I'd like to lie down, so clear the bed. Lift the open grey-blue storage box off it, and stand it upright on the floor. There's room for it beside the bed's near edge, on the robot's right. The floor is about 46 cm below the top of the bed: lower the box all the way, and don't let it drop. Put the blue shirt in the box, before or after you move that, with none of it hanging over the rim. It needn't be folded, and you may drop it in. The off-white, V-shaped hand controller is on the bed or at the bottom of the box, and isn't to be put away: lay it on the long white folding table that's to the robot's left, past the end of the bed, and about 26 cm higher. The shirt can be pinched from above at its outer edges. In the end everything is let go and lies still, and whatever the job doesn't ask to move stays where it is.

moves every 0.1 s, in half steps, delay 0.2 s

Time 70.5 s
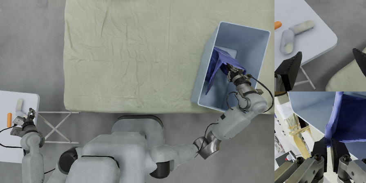C583 R609744303485562577480574436009e571737178 L283737227436563544556500583073e349681105

R491546458490498502491e497500461
R486558447486498504491e499498452
R486568433483498506491
R489550454486500504491
R494554463486500504491
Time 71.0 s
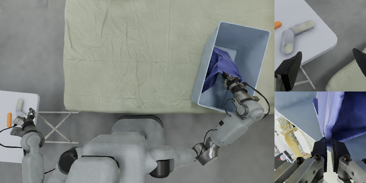C583 R607752291482567572479569431009e570738169 L283737227436563544556500583073e349681105

R494566459483498506491e505488469
R492580451481498507491e505486464
R495560462484498503491
R493560470486498504491
R494570468482498504492
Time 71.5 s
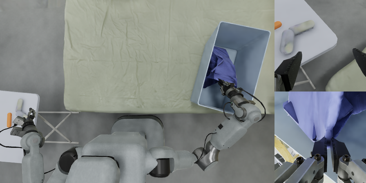C583 R605764282479573564477560424009e570737163 L283737227436563544556500583073e349681105

R495582461480498505491e507488486
R499558470486498502491e507488486
R503560474485500501491
R504572476481500498491
R503580474479500499491
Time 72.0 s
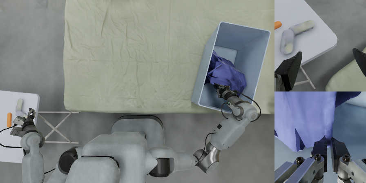C583 R603777277475579556476551417009e570736160 L283737227436563544556500583073e349681105

R504556480485502501491
R505544487488502499491
R506542490488500499491
R504540489488500499491
R506534488490502498491
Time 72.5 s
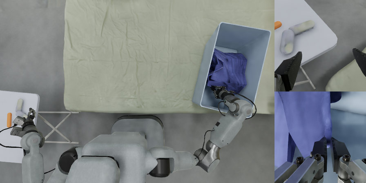C583 R603791274475585546476541412009e571735162 L283737227436563544556500583073e349681105

R505530487493502499491
R505526487493500499491
R503524488493500499491
R504522489493500499491
R504522489493500499491
